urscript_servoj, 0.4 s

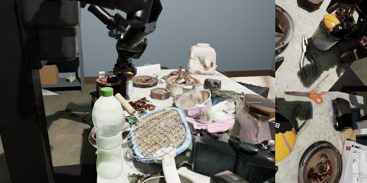R joints -78 -12 122 -104 -83 16 -21, 284 158 109, 12 66 -74, 98 -18 0, 87. L joints -82 84 -120 -91 -2 -45 -37, 303 342 152, 0 -59 -81, -77 52 -37, 34. Camera 133 -1102 476, 16 92 -34, 99 -17 1
servoj([-1.3559, -0.2079, 2.1241, -1.8192, -1.4408, 0.2785, -0.3639]) # right
rq_move(47) # right
servoj([-1.4350, 1.4653, -2.0898, -1.5926, -0.0278, -0.7778, -0.6392]) # left
rq_move(174) # left

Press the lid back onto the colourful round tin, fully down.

servoj([-1.3605, -0.0788, 2.0226, -1.6995, -1.6025, 0.5616, -0.3758]) # right
rq_move(144) # right
rq_move(175) # left
